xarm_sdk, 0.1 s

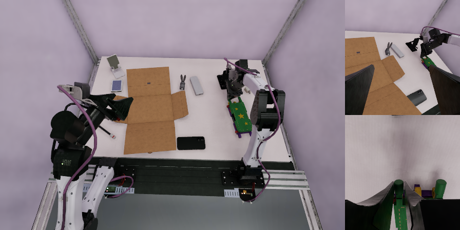R 447 -288 42, 34 10 -94, 16 -99 -5, 14. L 174 216 408, 90 -43 7, -42 -83 37, 87. Camera -187 29 930, 49 1 -87, 3 -100 0
right.set_servo_cartesian([447.0, -288.1, 41.6, -177.1, -20.3, 8.2])
right.set_gripper_position(141)
left.set_servo_cartesian([174.5, 215.7, 407.6, 80.0, -67.9, 74.1])
left.set_gripper_position(850)

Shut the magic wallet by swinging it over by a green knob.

right.set_servo_cartesian([445.6, -294.8, 39.5, -179.7, -19.6, 7.7])
right.set_gripper_position(0)
left.set_servo_cartesian([174.5, 215.7, 407.6, 79.8, -67.9, 74.2])
